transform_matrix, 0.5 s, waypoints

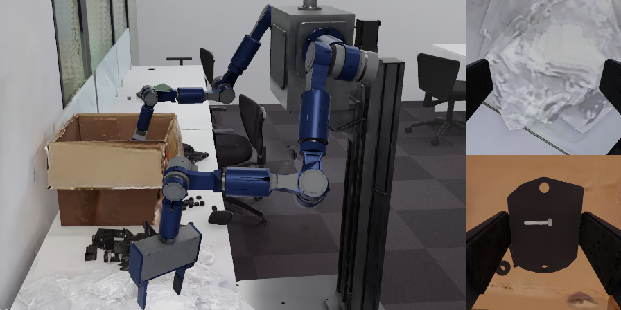R 636 -275 108, 32 1 -95, -4 -100 -2, 54. L 508 509 127, 15 -22 -96, -85 -53 -1, 86. Base. Camera 459 1603 867, -10 -93 -34, -99 11 0
right matrix: 0.946 -0.036 0.323 0.636 -0.040 -0.999 0.006 -0.275 0.322 -0.018 -0.946 0.108; gripper: 0.054
left matrix: 0.509 -0.848 0.147 0.508 -0.818 -0.530 -0.223 0.509 0.267 -0.007 -0.964 0.127; gripper: 0.086
base: 0.000 0.000 0.000

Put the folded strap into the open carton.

right matrix: 0.946 -0.036 0.322 0.636 -0.040 -0.999 0.006 -0.275 0.321 -0.019 -0.947 0.108; gripper: 0.086
left matrix: 0.509 -0.848 0.148 0.508 -0.818 -0.530 -0.223 0.509 0.268 -0.007 -0.963 0.127
base: 0.000 0.000 0.001
